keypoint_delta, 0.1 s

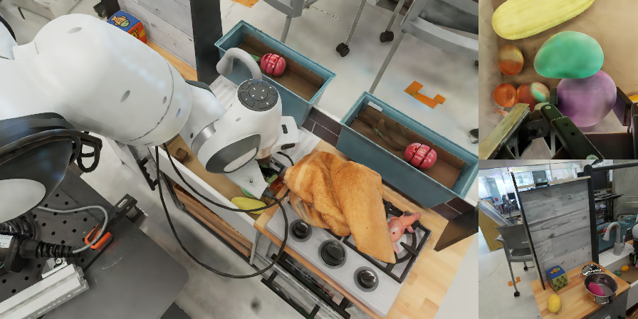R 44 823 377, 3 100 5, -82 0 57, 57. Camera 766, 0 90 44, 100 0 0

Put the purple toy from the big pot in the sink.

R495499503509498494497502496
